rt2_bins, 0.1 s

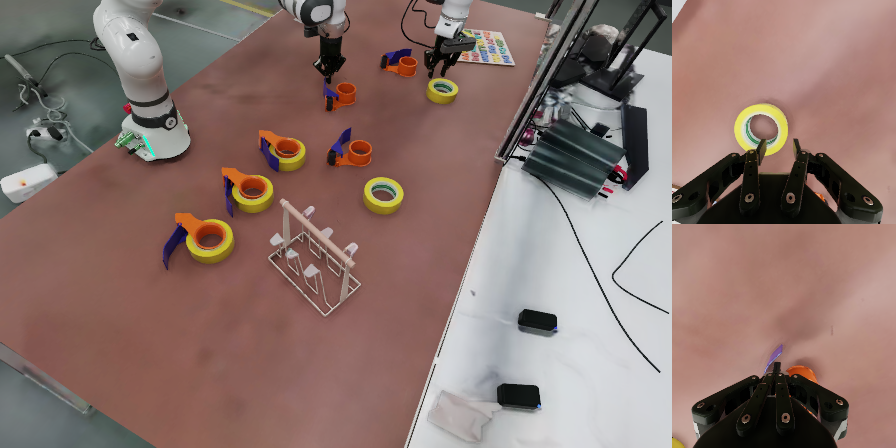R 302 17 58, -1 2 -100, 54 84 1, 0. L 654 217 94, 1 0 -100, -74 -68 0, 49. Camera 851 -1134 873, -22 55 -80, 89 45 6

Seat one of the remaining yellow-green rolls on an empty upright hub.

0 128 128 138 128 128 128 255 127 127 129 128 129 127 115
